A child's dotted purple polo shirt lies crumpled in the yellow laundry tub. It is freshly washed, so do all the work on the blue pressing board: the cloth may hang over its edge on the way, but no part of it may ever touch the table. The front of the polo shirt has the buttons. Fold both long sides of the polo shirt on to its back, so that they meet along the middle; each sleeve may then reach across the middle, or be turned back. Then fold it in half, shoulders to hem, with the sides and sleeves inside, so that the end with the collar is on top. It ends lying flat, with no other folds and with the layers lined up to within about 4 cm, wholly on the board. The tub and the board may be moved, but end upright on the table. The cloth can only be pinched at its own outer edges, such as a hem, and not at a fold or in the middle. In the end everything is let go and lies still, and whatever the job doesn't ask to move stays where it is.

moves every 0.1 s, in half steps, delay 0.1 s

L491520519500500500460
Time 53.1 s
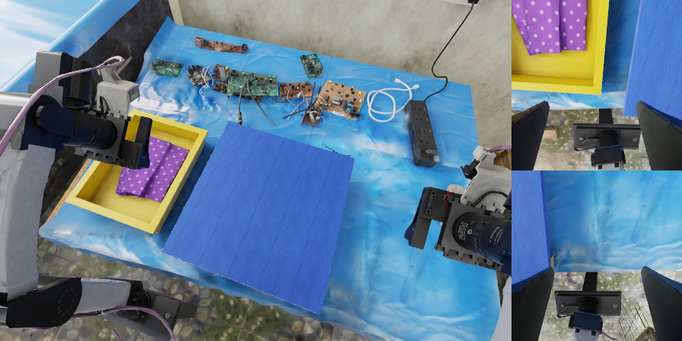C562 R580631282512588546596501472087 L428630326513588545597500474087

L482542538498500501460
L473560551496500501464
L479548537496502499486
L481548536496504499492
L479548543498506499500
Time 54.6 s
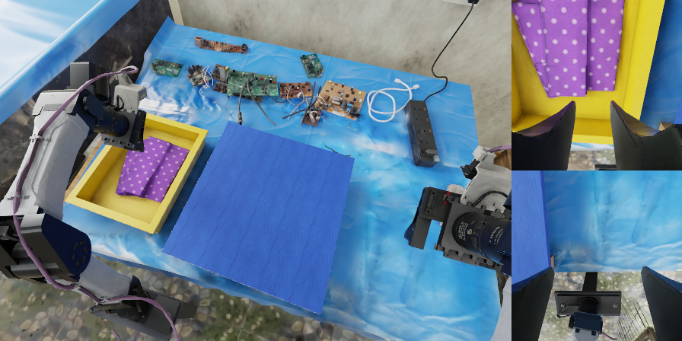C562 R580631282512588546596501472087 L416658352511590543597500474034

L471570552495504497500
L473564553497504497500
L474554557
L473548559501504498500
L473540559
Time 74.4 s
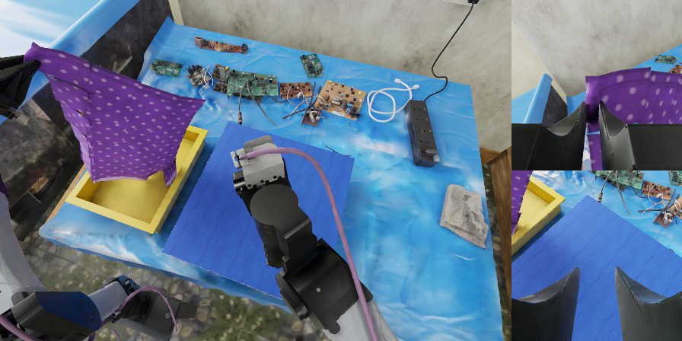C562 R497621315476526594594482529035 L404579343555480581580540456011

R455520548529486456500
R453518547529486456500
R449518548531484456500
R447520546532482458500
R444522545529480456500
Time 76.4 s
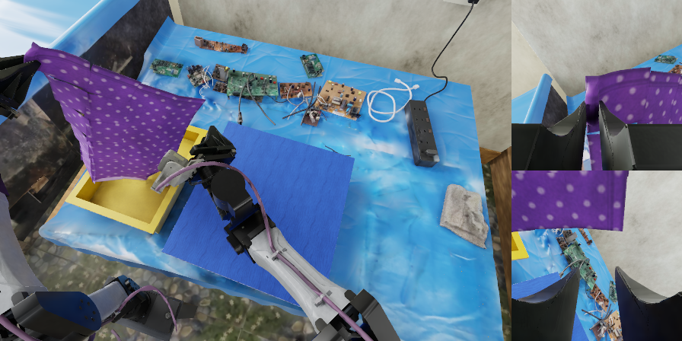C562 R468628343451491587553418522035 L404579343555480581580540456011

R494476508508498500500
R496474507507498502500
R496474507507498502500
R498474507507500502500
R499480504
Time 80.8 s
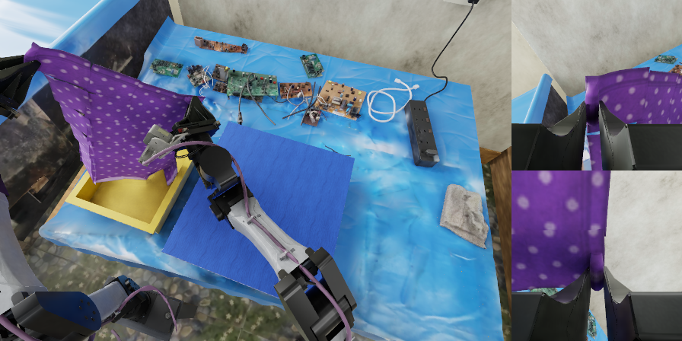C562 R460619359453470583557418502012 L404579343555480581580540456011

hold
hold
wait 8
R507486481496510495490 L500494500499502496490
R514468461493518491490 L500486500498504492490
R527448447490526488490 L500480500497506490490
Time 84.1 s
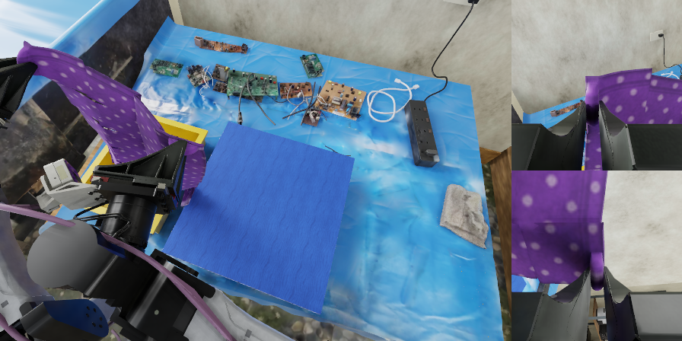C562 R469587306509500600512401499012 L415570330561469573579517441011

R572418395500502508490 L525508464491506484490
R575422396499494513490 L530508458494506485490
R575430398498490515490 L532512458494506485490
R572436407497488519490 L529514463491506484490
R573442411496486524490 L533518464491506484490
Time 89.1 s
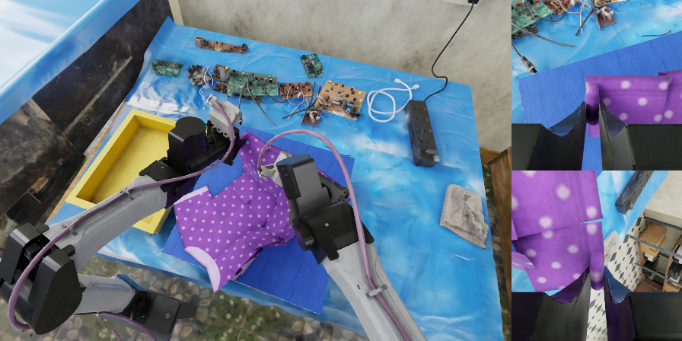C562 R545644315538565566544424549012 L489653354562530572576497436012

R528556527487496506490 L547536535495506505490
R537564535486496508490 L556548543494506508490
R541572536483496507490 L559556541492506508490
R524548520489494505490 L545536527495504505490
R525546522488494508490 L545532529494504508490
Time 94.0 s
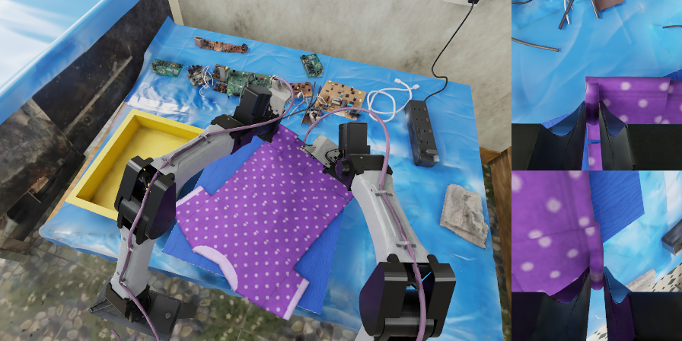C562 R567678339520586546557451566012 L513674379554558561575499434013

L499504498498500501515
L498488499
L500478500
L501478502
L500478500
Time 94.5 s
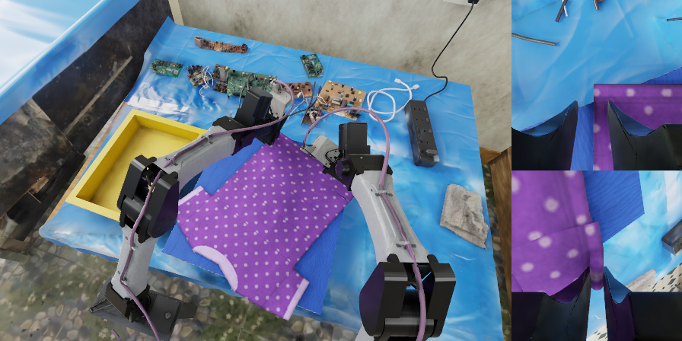C562 R567678339520586546557451566012 L512678378553560560575499434029

L501478502
L501478502
L489452489
L476426475
L473388472505498496500
L476360475507498494500
L487386491509498493500
L498418507512498490500
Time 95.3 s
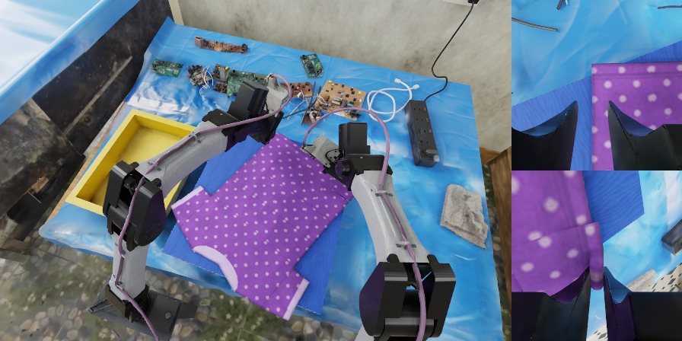C562 R567678339520586546557451566012 L508667372552564557575498434029

L500452508509500493500
L500472506505500496500
L502474506505500496500
L502472506507500496500
L502474506505500496500
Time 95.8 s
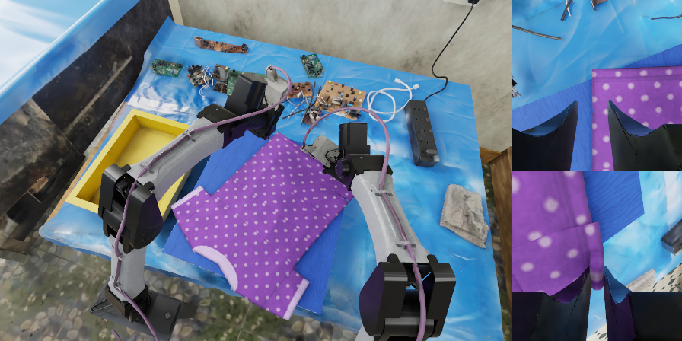C562 R567678339520586546557451566012 L508662372553561559575498434029

L502476506505500496500
L501478504
L498488501
L498494501
hold
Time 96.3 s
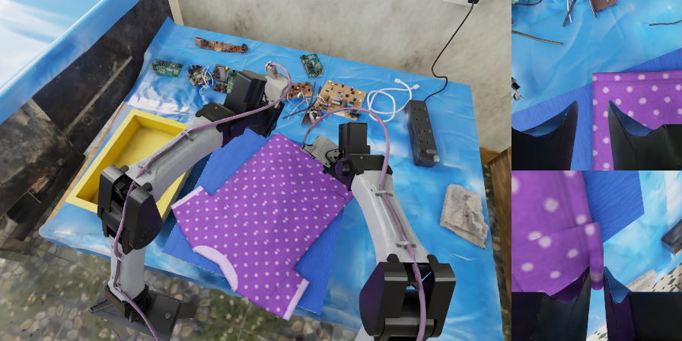C562 R567678339520586546557451566012 L509659373554559560575498434029

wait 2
L498504501
L498506501
L498504501
L498504501
L498506501
L498506501
L498504501
L498504501
L498504501
L498504501
L498504501
R500498500500500500520 L481506476495498504500
R500500500498498501520 L462506453490498509500
R500498500500498500516 L448500434488498510500
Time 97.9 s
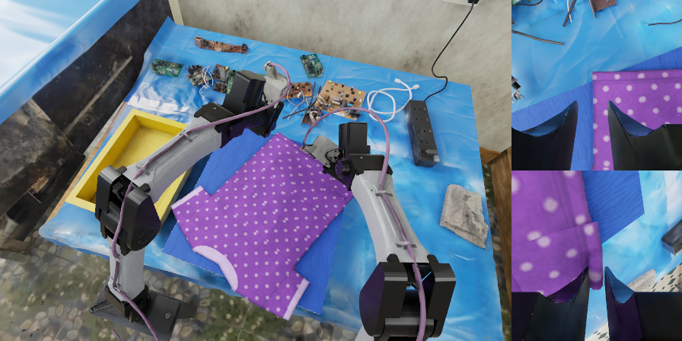C562 R567677339520586546557451567022 L507659371553560559575498434029

L462492455493498506500
L460494453494498508500
L454508447489498511500
L442518433485498514500
L459510458492498508500
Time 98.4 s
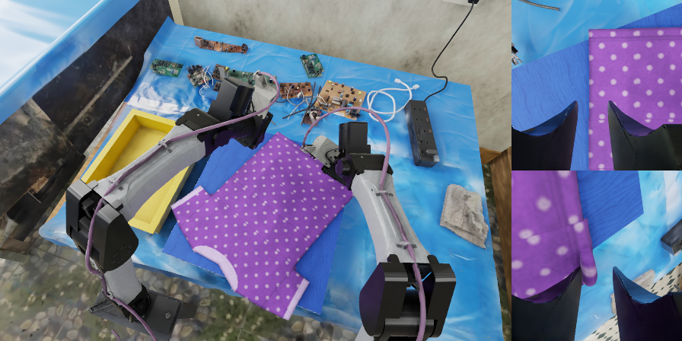C562 R567677339520586546556451567030 L498658359550567555575498434029

R498484492 L458508456492498508500
R496466485 L452516447489498511500
R493452481 L447522438487498514500
R492436488 L448524440489498513500
R492428492 L445530439489498513500
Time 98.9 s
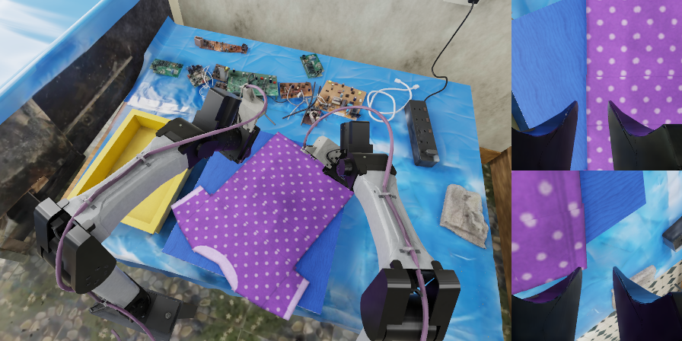C562 R567674337520587544556453568030 L489658347547573550575497434029

R495440495 L452532449489498511500
R497444490505504503500 L453540451489498511500
R500446484504508505500 L450546450489498513500
R500454485504508505500 L458544456491498513500
R503454474507514509500 L456542454491498513500
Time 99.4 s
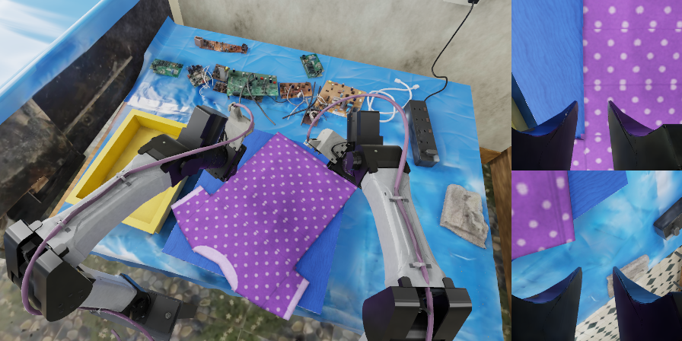C562 R567663334520587545557452567030 L480663336543578545575497434029

R509460458508520512500 L452546449489498513500
R511468459508520512500 L458540456491498511500
R517476443507526517500 L472528475494498508500
R518494424502530520500 L485518492496498507500
R515510434497526519500 L489518497496498507500
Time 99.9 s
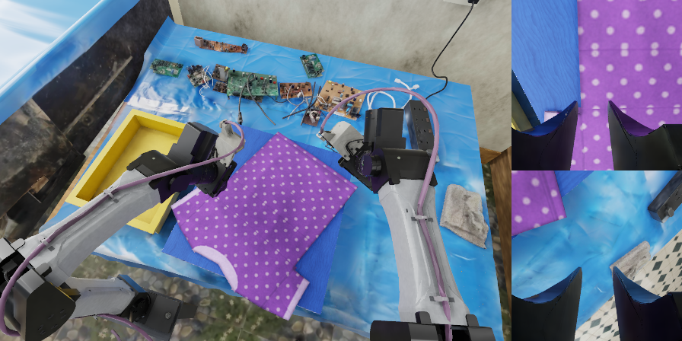C562 R570652327520584550566451557030 L474667328540581542575497434029

R515504434500528521500 L491516496496496507500
R515504427501530525500 L491516496496496507500
R511508435500526521500 L491516496496496507500
R513502434502528522500 L494514500
R513504428501530525500 L498514499
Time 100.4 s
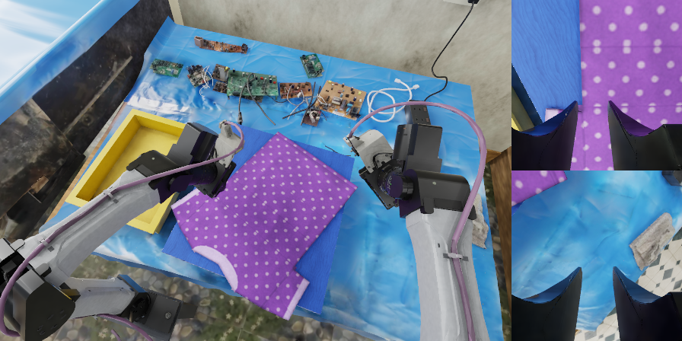C562 R575647314520584551580456542030 L473668328539582542576498435029

R510510439498526521500 L499512498
R511506437500528523500 L499512498
R512508430501530525500 L501512498
R508514440500524521500 L501510498
R509514437502526522500 L501504498
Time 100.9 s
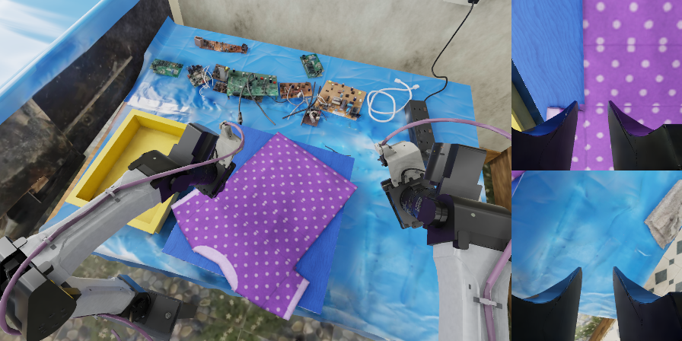C562 R581643300520583552591464522030 L473669328537583542576499435029

R512520430501528527500
R508524442498524523500
R508522442500524523500
R510526433501526527500
R507528444498522523500
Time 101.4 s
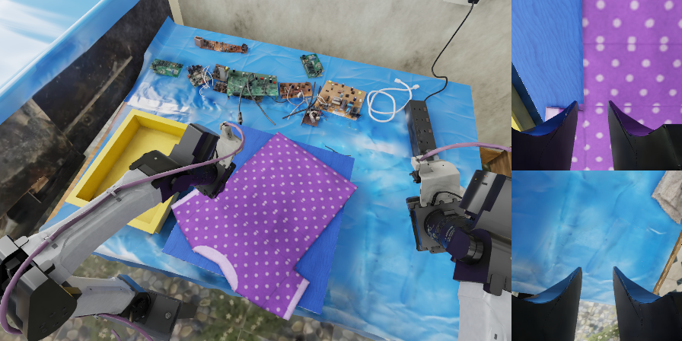C562 R585642289520582553596472507030 L473669328536583541576499435029

R507524442501522525500
R507528438501524527500
R504530447499520525500
R503524451501520525500
R503526453501518525500
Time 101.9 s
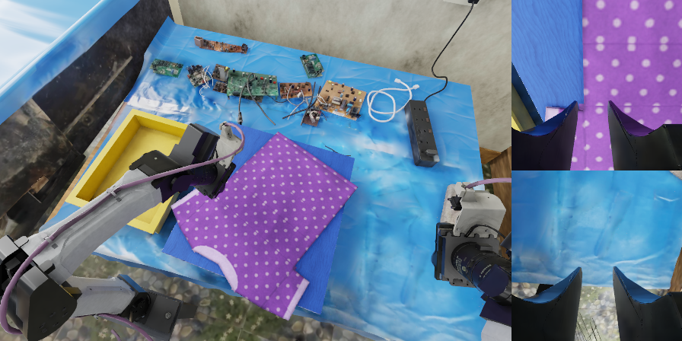C562 R590642276521582553598482489030 L473669328536583541576499435029

R507528450501520525500
R498524469502512520500
R495524476501508518500
R494524477499506519500
R497526474497508519500
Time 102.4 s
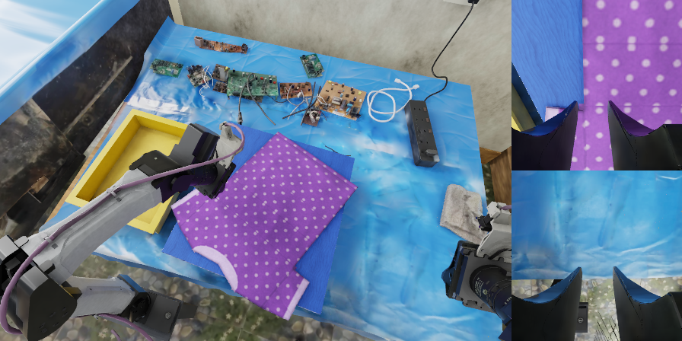C562 R593642267521582554597491476030 L473669328536583541576499435029

R497524480499506517500
R496522485498504515500
R494522485497502513500
R496522485497502513500
R496522485497502513500
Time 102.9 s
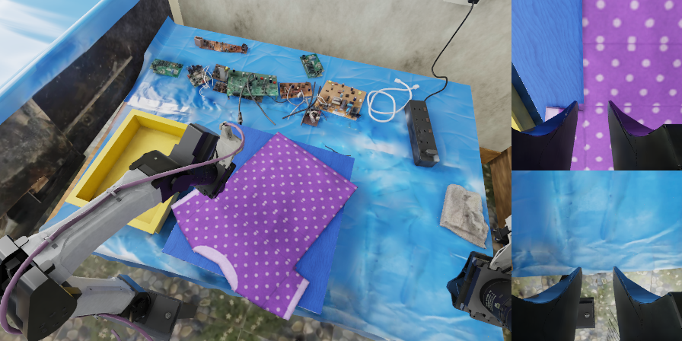C562 R594642263521582554595496470030 L473669328536583541576499435029

R494524487497502513500
R492522494497500513500
R491522498497498511500
R490522501497498511500
R492522500496498509500
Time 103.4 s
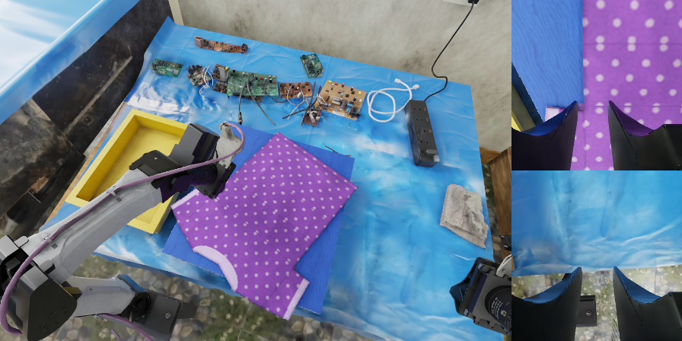C562 R594642261520582554595498468030 L473669328536583541576499435029

R492524500496498509500
R494520500496498509500
R496514499498498507500
R501508502
R501508502
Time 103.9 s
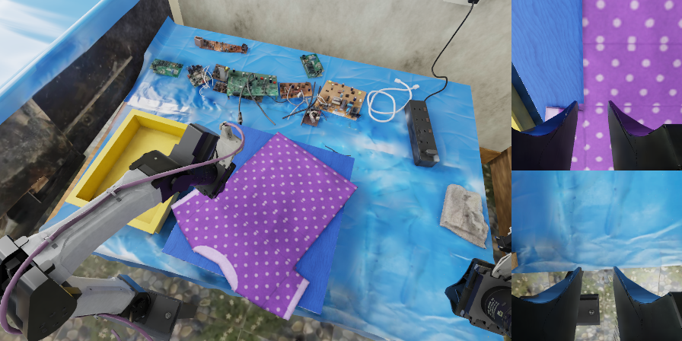C562 R593644261517583554595501469030 L473669328536583541576499435029

R502506501
hold
hold
hold
hold
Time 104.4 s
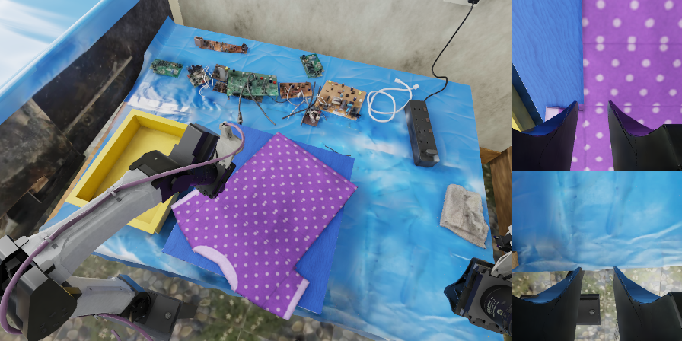C562 R593645261516583553595501470030 L473669328536583541576499435029

L505514511
L509526518
L512532520
L508538512
L505536509
L502536508
L502536506
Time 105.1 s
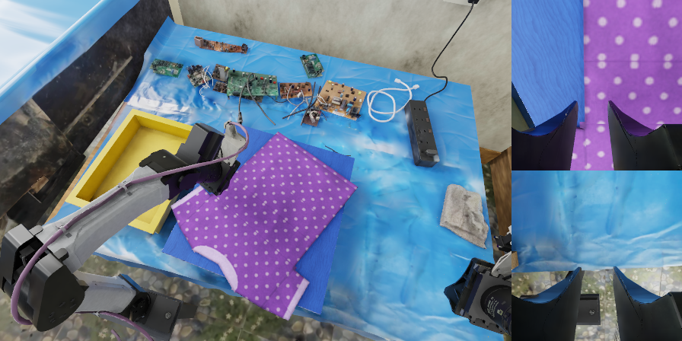C562 R593645261516583553595502470030 L475673332537582543576499435029

L499532502
L499530502
L501530502
L501532504
L498528501
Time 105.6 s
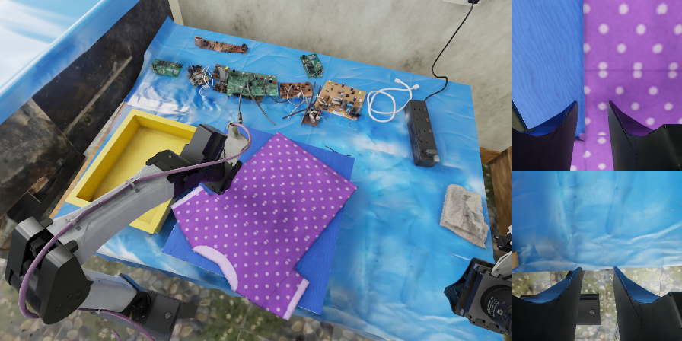C562 R593645261516583553595502470030 L476676333537582543576499435029

L497524497
L497518497
L497518497
L497518497
L497518497
L497516497
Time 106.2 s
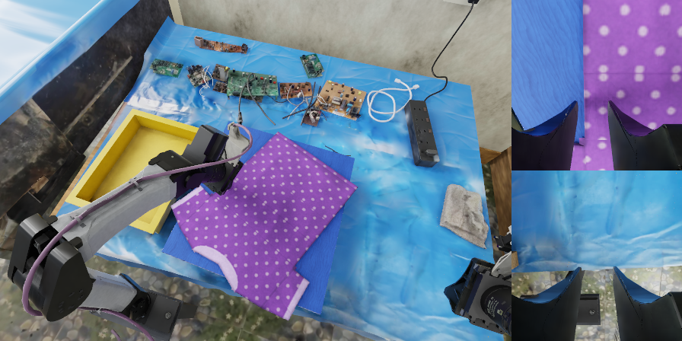C562 R593645261516583553595502470030 L476678333537583542576499435029

L498510499
hold
hold
hold
L498502499500502500470
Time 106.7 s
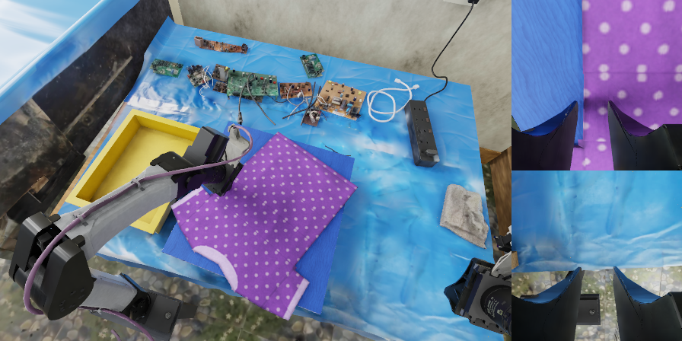C562 R593645261516583553595502470030 L476679333537583542576499435029

L498502499500500500470
L499504496498502499486
L501502496498500499489
L501502496498500499489
L501502496498502499489
L501502496
hold
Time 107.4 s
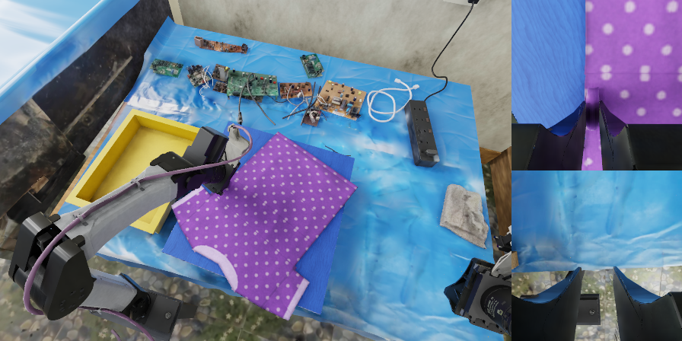C562 R593645261516583553595502470030 L476679334536583542576499435012

hold
L501502496
L501502496
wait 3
L498478492503500503490
L495456489506500507490
L497432488511500511490
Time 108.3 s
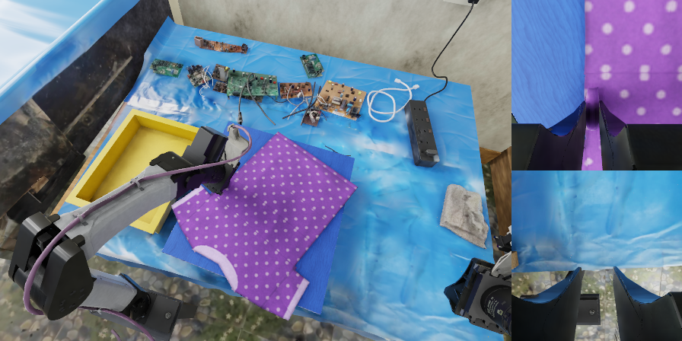C562 R593645261516583553595502470030 L475679333536584541576499435011

L505410495520498513490
L520388505530498512490
L527374507536496511490
L534372503541496513490
L537376498542494515490
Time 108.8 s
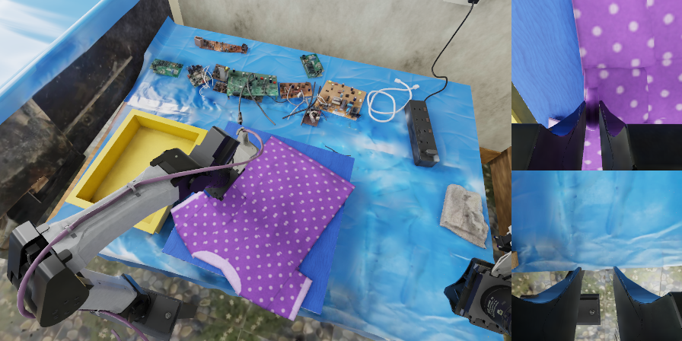C562 R593645261516583553595502470030 L477670326527587541572509432011

L542384492545492519490
L542394492545490521490
L545416489544488523490
L545430489544486525490
L546440487546486522490
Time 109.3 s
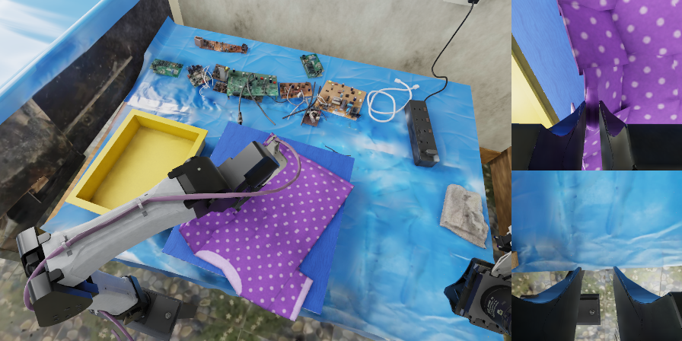C562 R593645261516583553595502470030 L488656317513582556564536432011

L549444488547486520490
L546452487547486518490
L548460486548488516490
L548470486547488514490
L547476489545490512490
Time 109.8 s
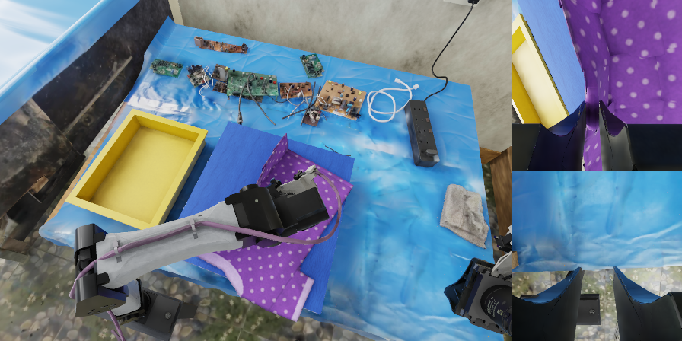C562 R593645261516583553595502470030 L496656310498573568554558439011

L543492492544490510490
L540504495544492510490
L528518503544494508490
L522520511541496507490
L512516513537498506490
